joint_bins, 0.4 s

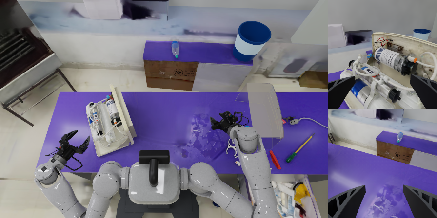R joints -16 40 36 -134 101 45 18, 327 -327 356, 74 30 -60, 38 -92 0, 53. L joints 139 -69 -167 -121 -43 28 -70, 250 428 271, 89 -38 -26, -40 -92 -1, 90. Camera -120 -36 1304, 46 0 -89, 1 -100 1

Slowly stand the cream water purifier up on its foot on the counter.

104 123 149 122 152 118 104 148 134 132 123 130 120 128 129 255
